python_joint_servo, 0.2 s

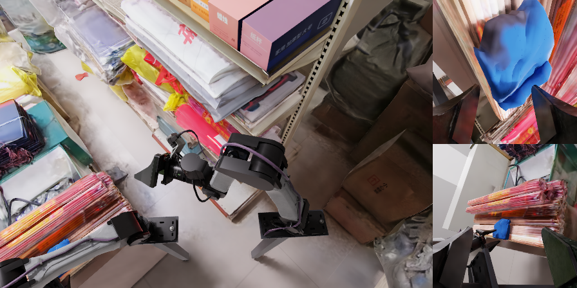R joints 65 118 39 74 -2 50, 172 225 22, 38 92 -9, 56 -31 -77, 87. L joints 122 156 81 -14 40 0, -96 591 -253, 53 36 -76, 65 40 64, 66. Camera -151 0 795, 47 -1 -88, -4 -100 -2
right.servo_j([1.143, 2.068, 0.687, 1.289, -0.031, 0.874])
right.gripper.move(0.087)
left.servo_j([2.133, 2.716, 1.415, -0.242, 0.697, -0.003])
left.gripper.move(0.066)

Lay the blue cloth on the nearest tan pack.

left.servo_j([2.125, 2.696, 1.380, -0.237, 0.624, -0.034])
left.gripper.move(0.067)
